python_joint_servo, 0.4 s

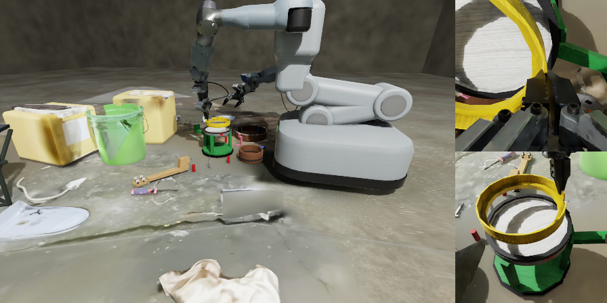R joints -88 42 30 106 21 -5 -47, 358 -180 272, 44 75 -50, 86 -51 0, 101. L joints -26 -82 100 -72 121 -25 -34, 470 -71 209, -5 -25 -97, 98 -19 0, 3. Camera 43 1275 603, 20 -89 -40, -98 -22 0
right.servo_j([-1.544, 0.739, 0.529, 1.844, 0.369, -0.079, -0.814])
right.gripper.move(0.101)
left.servo_j([-0.457, -1.429, 1.742, -1.253, 2.116, -0.442, -0.587])
left.gripper.move(0.003)

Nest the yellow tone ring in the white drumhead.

left.servo_j([-0.402, -1.432, 1.698, -1.201, 2.176, -0.451, -0.610])
left.gripper.move(0.000)
